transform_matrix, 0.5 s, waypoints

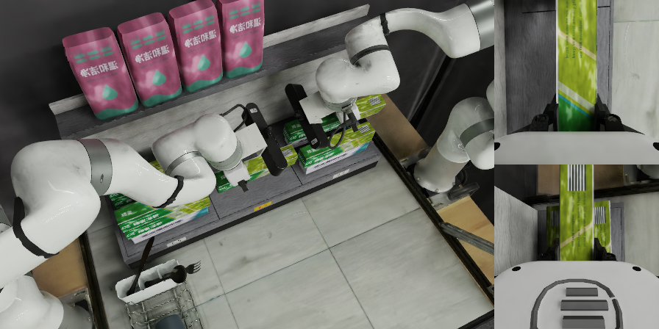R 179 -296 230, 21 -43 -88, -97 0 -23, 39. L 147 21 182, 15 -26 -96, -99 -2 -14, 34. Camera -322 210 1070, 47 -21 -86, -40 -92 1
right matrix: -0.098 -0.973 0.209 0.179 -0.903 -0.001 -0.429 -0.296 0.418 -0.231 -0.879 0.230; gripper: 0.039
left matrix: -0.016 -0.989 0.145 0.147 -0.967 -0.022 -0.255 0.021 0.256 -0.145 -0.956 0.182; gripper: 0.034

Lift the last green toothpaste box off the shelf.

right matrix: -0.098 -0.973 0.209 0.205 -0.903 -0.001 -0.430 -0.287 0.418 -0.231 -0.878 0.222; gripper: 0.026
left matrix: -0.017 -0.989 0.146 0.147 -0.966 -0.022 -0.256 0.021 0.257 -0.145 -0.956 0.182; gripper: 0.026
